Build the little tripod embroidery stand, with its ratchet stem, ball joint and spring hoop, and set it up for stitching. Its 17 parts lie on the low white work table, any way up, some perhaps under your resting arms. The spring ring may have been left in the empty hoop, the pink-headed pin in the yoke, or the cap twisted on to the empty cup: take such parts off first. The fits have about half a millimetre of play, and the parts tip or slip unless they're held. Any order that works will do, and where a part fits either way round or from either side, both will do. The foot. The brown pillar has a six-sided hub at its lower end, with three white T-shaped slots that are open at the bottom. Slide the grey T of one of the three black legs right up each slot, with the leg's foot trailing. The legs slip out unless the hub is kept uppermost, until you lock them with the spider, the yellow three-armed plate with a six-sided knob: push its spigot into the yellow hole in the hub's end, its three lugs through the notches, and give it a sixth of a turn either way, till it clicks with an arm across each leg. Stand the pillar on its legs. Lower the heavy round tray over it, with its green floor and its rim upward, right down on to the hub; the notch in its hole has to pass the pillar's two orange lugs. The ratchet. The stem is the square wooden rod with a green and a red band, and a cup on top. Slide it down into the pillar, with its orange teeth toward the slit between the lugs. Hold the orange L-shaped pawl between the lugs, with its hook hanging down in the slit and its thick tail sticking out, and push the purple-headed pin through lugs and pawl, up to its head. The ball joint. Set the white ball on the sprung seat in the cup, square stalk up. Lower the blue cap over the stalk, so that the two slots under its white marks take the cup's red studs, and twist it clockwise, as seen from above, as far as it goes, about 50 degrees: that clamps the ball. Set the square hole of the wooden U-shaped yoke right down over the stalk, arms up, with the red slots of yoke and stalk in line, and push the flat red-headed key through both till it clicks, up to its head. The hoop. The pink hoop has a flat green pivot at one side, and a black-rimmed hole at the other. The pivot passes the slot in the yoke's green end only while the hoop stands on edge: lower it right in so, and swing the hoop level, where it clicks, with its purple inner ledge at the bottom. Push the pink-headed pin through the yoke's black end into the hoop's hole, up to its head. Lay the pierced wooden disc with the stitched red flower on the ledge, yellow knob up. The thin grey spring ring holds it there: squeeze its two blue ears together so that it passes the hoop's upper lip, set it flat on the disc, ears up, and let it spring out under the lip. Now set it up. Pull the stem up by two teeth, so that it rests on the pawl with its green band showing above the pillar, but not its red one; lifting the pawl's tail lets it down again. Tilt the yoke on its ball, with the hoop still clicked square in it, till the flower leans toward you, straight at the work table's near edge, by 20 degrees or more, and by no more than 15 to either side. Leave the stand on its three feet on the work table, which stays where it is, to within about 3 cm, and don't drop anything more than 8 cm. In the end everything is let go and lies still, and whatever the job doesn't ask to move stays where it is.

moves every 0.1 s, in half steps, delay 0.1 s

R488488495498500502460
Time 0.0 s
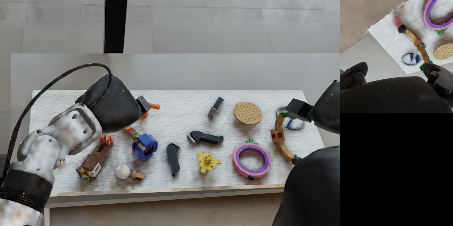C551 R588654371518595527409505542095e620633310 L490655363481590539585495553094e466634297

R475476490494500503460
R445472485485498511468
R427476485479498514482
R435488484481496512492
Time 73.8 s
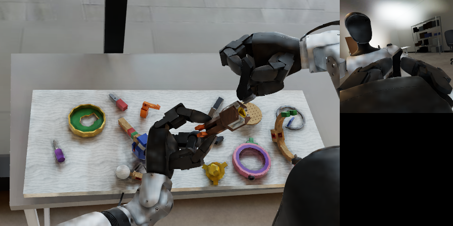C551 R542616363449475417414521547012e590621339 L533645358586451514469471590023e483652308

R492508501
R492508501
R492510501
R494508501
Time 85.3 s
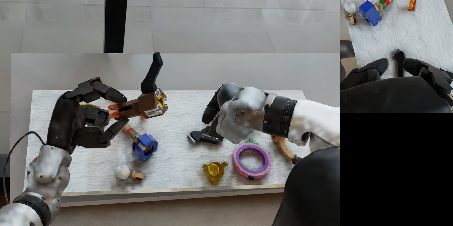C551 R540668377458591496518512598025e572618340 L497637358597478511480455587022e466632299

R530504497508500475500e498500500
R526502498508500479500e500500500
R520502500505500484500e500500500
R514500501503500490500e500500500
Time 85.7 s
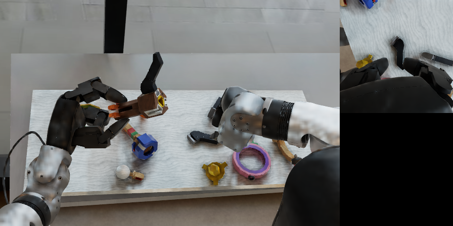C551 R544669376470595499517506598025e572618340 L497637358597478511480455587022e466632299

R508500503e500500500
R506500503
R506500505
R506498505
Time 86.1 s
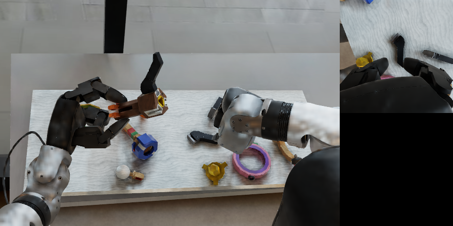C551 R544669376472596499517506598025e572618340 L497637358597478511480455587022e466632299

R505498507
R504498504
R504500504
hold
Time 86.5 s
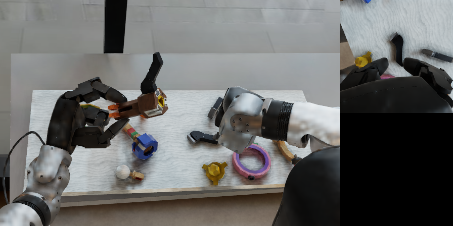C551 R545669376473596499518506598025e572618340 L497637358597478511480455587022e466632299

hold
hold
hold
hold
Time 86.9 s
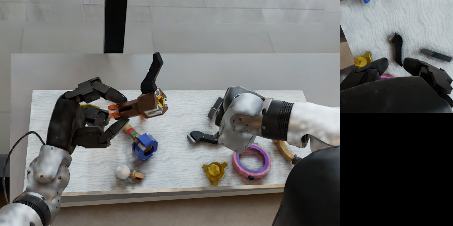C551 R545669377473596500518505598025e571618340 L497637358597478511480455587022e466632299

R498506500
R496512500
R494516501
R496518502
R498514502e500530498
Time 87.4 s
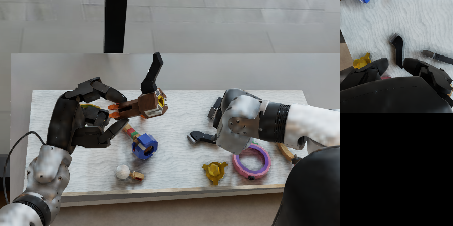C551 R544671377472596500518506598025e571620340 L497637358597478511480455587022e466632299

R500508500e504526498
hold
R496492504
hold
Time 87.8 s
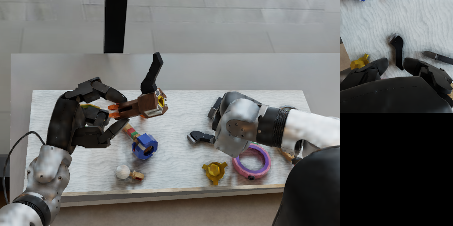C551 R544673377472596500518506598025e571623339 L497637358597478511480455587022e466632299

hold
hold
hold
R496510502
R494522503
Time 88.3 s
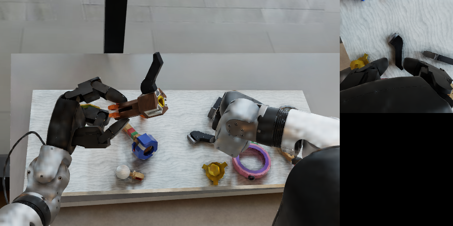C551 R544673377472596499518506598025e570623339 L497637358597478511480455587022e466632299

R495526506
R499526506
R502520504
R502516504
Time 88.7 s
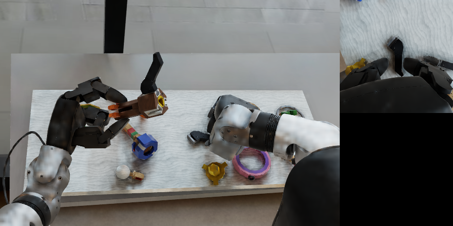C551 R542677377472596500517505598025e568625339 L497637358597478511480455587022e466632299

R502512502
R502510500
R502508500
R502506500
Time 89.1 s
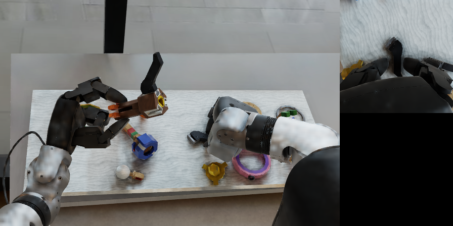C551 R542678378472596500518505598025e568626338 L497637358597478511480455587022e466632299

R504504500500500500477
R504504500502500500477
R502504498500500500486
R502504498500500500491
